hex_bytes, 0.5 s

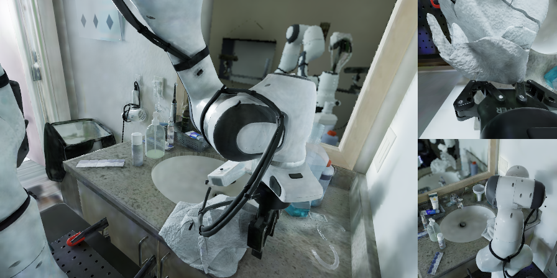R 159 361 317, 7 100 -3, 58 -2 81, 65. Camera 403, 4 39 92, 99 -11 0

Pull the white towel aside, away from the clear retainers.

8068027F98008008003EA
